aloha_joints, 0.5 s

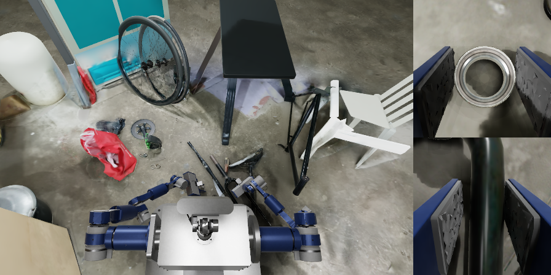R joints -77 71 49 -80 10 57 2, 437 -240 55, 42 4 -91, 57 -79 22, 27. L joints -109 -101 144 -41 -37 33 45, 421 8 28, 13 -54 -83, -97 -25 0, 40. Camera -142 3 1584, 53 -1 -85, 1 -100 2
[-1.896, -1.770, 2.518, -0.714, -0.640, 0.583, 0.782, 0.47, -1.350, 1.231, 0.856, -1.390, 0.174, 0.988, 0.029, 0.31]

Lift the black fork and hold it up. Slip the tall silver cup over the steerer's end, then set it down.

[-1.840, -1.634, 2.538, -1.114, -0.510, 0.809, 0.580, 0.00, -1.293, 1.117, 0.851, -1.688, 0.290, 1.236, 0.011, 0.00]
